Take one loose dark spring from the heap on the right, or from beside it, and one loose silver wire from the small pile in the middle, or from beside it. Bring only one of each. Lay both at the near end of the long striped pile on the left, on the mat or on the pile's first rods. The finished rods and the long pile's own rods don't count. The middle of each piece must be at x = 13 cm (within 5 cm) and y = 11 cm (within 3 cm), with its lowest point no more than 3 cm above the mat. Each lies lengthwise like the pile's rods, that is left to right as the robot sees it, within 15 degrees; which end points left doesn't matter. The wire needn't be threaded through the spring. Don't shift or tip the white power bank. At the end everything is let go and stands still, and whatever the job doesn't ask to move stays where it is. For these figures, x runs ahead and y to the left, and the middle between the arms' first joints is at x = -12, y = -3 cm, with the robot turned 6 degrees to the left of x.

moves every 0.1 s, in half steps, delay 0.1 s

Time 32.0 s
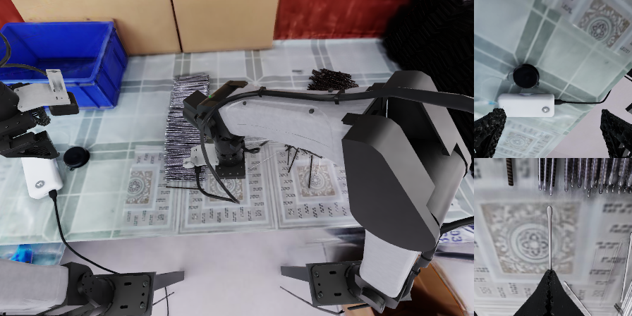C564 R503632304505600496498505600001 L408597309500600499552499414093

R496476503
R498494504
hold
hold
R499504502
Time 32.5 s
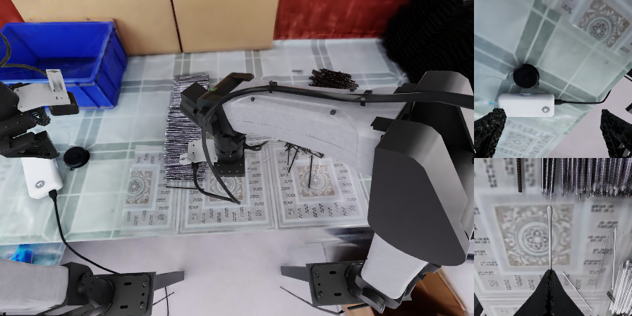C564 R501626304501600499499501600001 L408597309500600499552499414093

R499504502
R499504502
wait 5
R476502499
R451500496502504501500
R428502492501508503500
R426514482498510499500
R438526477494510495500
R442528478493512492500
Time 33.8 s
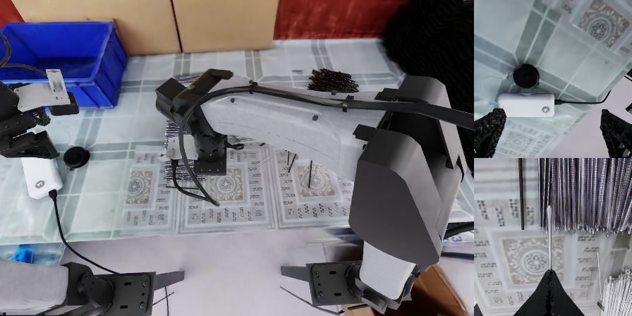C564 R489623305495600503500497600001 L408597309500600499552500414093

R443528479494512495500
R445530480494512495500
R451536478495510493500
R451540481493508492500
R464554482494504490500
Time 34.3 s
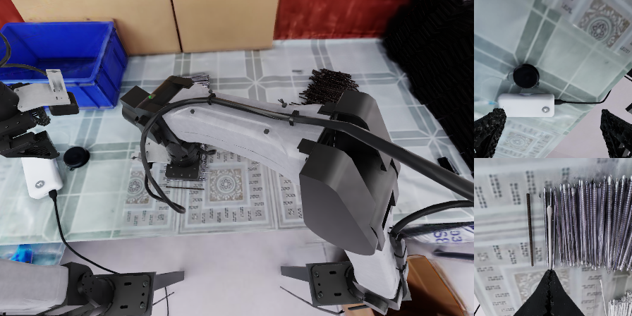C564 R475624303494600504505497600001 L408597309500600499552500414093

R475564483494504490500
R494568484493502488500
R503566488493502488500
R504556493495502488500
R504550493495500491500
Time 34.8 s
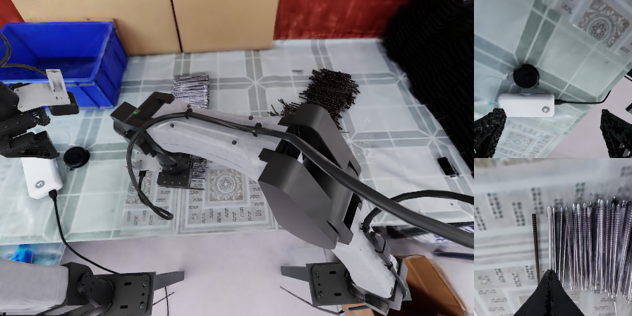C564 R472632301498600501507499600001 L408597309500600499552500414093

R503540495497500492514
R501534494496500494510
R500530496498500495507
R500530496498500495500
R500530496498500495500
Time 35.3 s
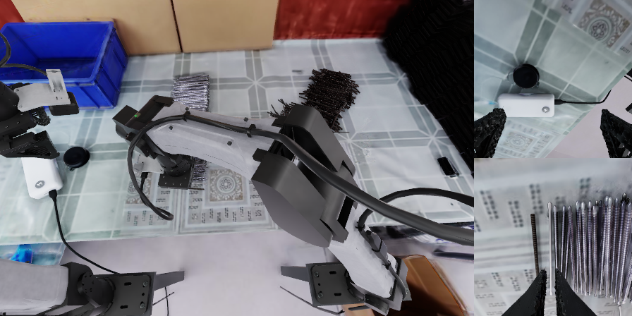C564 R472634301499600500507500600011 L408597309500600499552500414093

R500530496498500495500
R502504496
R501470498
R506422501
R517392497
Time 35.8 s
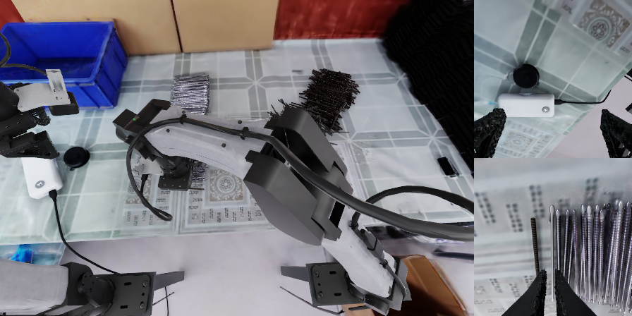C564 R472636300501600499507501600011 L408597309500600499552500414093

R533388492498500495540
R545386491498500495540
R542410491500500496540
R535426492501498498540
R524440496502498501535
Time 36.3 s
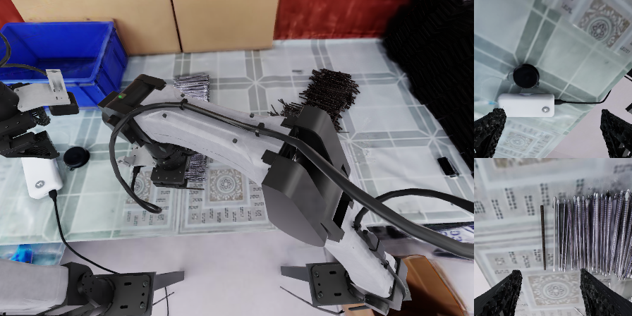C564 R472623299502600498507502600068 L408597309500600499552500414093

R520450501504498502516
R516450503
R513452504
R512456503
R509468504
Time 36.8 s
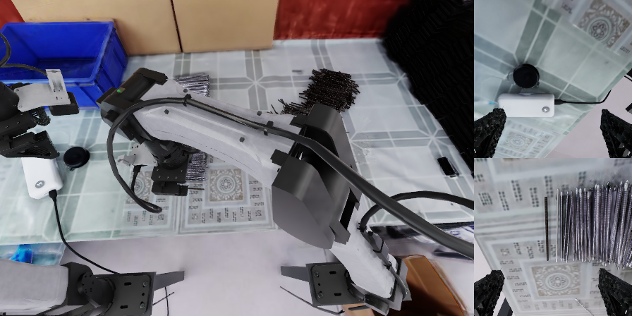C564 R474619299503600498507502600093 L408597309500600499552500414093

R506486505
R505502503
R502508501
R500508500
R500508500
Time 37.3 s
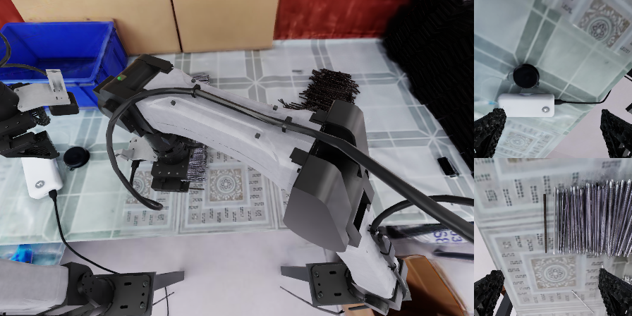C564 R475615299501600499506501600093 L408597309500600499552500414093

R500508500
R498508499
R498508499
R498508499
R498508499
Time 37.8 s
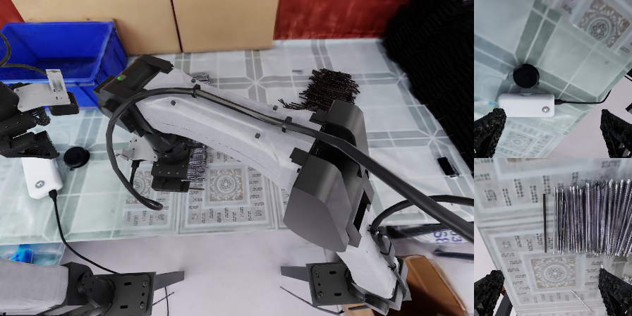C564 R475615299501600499506501600093 L408597309500600499552500414093

R498508499
R498508499
R498506499
R500506500
R500506500
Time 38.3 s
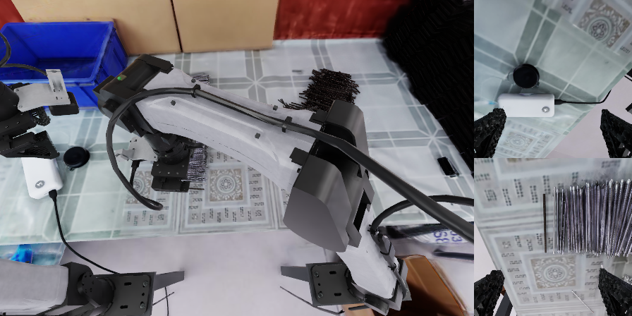C564 R475615299501600499506501600093 L408597309500600499552500414093

R500506500
R500506500
R500506500
R500506500
R500506500
R500506500
done
